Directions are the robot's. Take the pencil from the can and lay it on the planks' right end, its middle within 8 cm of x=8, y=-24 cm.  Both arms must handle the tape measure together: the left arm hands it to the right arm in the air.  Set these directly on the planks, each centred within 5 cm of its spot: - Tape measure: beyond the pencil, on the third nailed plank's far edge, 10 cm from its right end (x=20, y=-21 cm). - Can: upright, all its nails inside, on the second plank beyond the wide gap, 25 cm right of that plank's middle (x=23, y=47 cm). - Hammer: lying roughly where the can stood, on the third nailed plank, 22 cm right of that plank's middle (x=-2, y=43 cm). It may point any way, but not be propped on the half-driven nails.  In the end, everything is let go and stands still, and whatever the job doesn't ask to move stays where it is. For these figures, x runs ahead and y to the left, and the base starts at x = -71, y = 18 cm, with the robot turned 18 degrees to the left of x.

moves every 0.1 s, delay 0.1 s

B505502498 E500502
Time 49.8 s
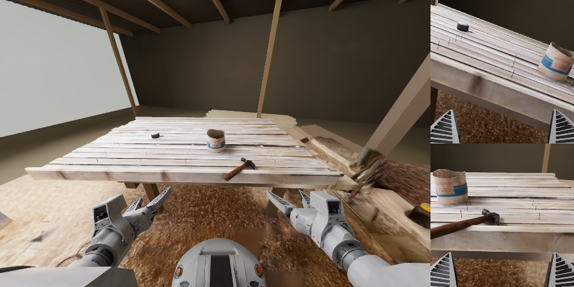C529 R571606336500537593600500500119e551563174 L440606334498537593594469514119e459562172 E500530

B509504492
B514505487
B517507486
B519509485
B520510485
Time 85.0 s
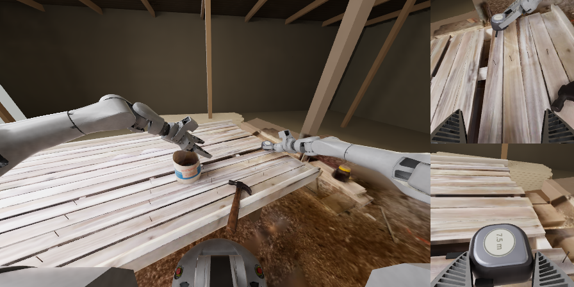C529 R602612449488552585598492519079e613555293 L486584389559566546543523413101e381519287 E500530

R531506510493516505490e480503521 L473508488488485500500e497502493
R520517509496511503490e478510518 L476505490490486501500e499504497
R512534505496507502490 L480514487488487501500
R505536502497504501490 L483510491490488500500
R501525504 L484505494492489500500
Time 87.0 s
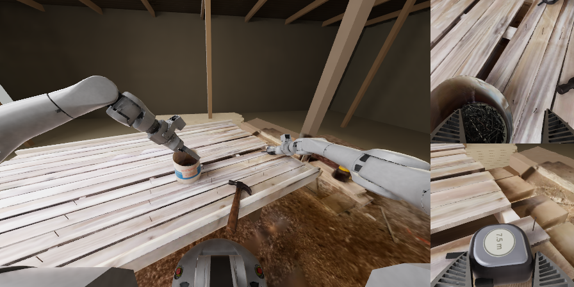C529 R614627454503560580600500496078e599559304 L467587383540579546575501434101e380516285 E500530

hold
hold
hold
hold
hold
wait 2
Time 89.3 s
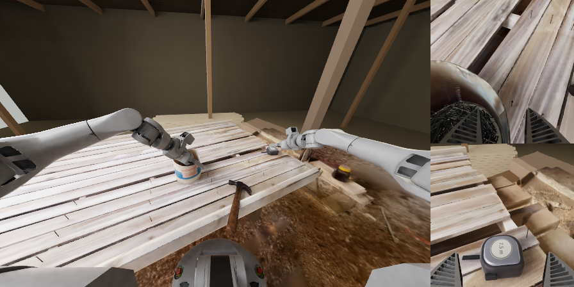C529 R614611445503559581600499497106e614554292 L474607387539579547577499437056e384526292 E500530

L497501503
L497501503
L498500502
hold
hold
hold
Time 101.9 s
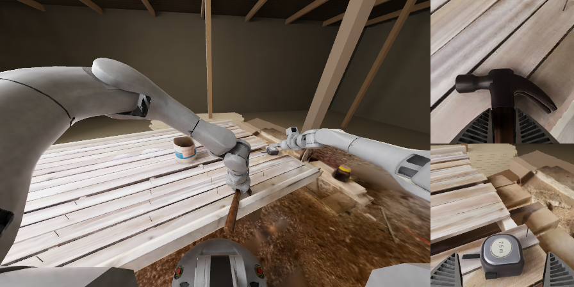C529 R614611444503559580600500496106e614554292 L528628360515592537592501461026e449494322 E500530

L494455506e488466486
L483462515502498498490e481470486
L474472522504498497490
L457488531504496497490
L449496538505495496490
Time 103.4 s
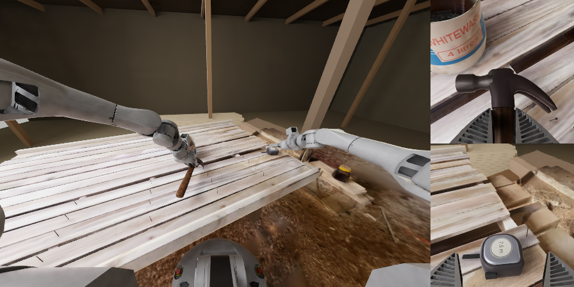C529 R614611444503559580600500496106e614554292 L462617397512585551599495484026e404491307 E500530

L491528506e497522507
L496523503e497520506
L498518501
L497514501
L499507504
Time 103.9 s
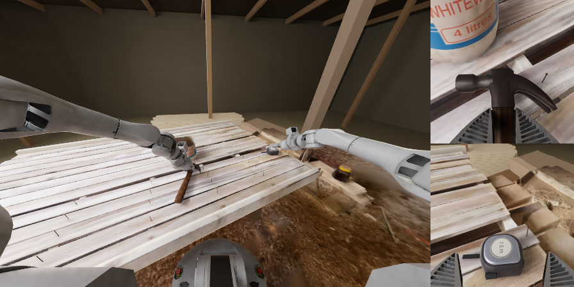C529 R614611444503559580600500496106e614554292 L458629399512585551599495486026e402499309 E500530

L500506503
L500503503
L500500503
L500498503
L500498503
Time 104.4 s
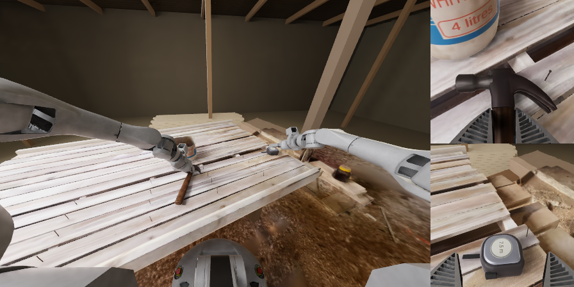C529 R614611444503559580600500496106e614554292 L458631399512585551599495486026e403501310 E500530

L500499502
L500499502
L500499502
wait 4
L500499500500500500531
L500499500500500500531
L500499500500500500527
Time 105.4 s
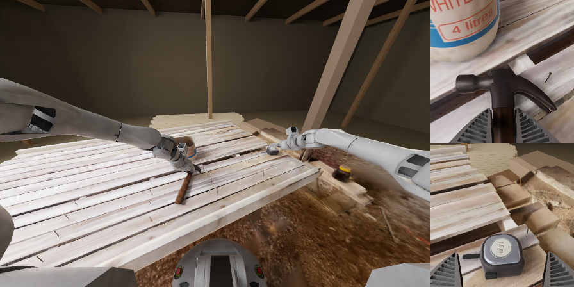C529 R614611444503559580600500496106e614554292 L458631400512585552599495485039e403501310 E500530

L500500500500500500506
hold
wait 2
L500498498
L500495497
L499480494
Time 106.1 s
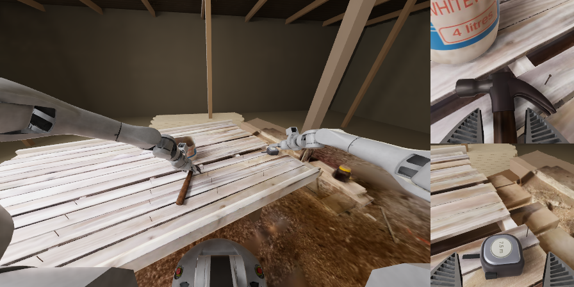C529 R614611444503559580600500496106e614554292 L458630400512584553599495485055e402500309 E500530

L497468491
L497461491
L498460491
L498469493
L499479495e491497489
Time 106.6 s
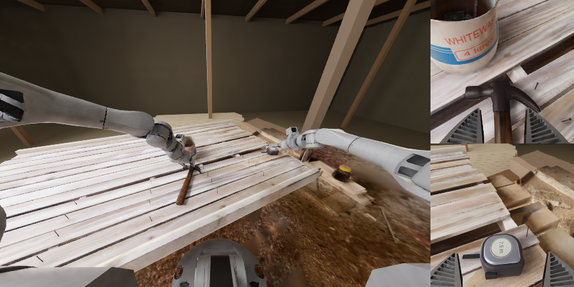C529 R614611444503559580600500496106e614554292 L458614397512584553599495485055e398493303 E500530

L499491495e494502494
L498503493
L498505494
L499504494
L499504495
L499504495
L499504495
L499504495
L499504495
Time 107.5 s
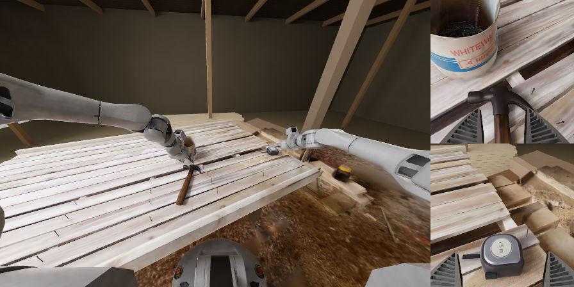C529 R614611444503559580600500496106e614554292 L458609397512584553599495485055e396492300 E500530

L499503496
L499502497
L500501498
hold
hold
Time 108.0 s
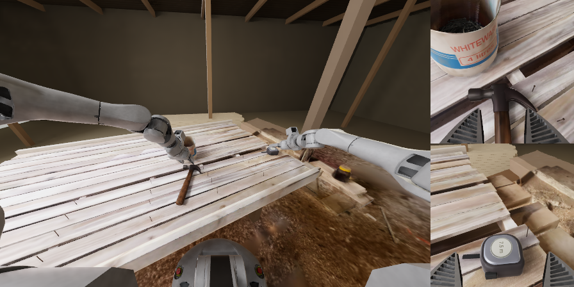C529 R614611444503559580600500496106e614554292 L457610396512584553599495485055e396492301 E500530

hold
hold
hold
hold
hold
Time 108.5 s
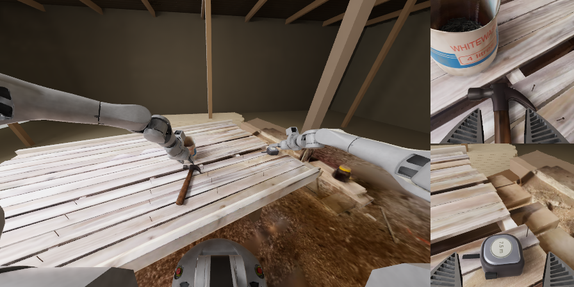C529 R614611444503559580600500496106e614554292 L457610396512584552599495485055e396492301 E500530

hold
hold
hold
hold
hold
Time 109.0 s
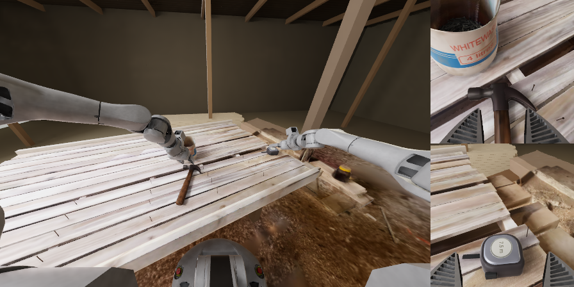C529 R614611444503559580600500496106e614554292 L458610396512584552599495485055e396492301 E500530

done
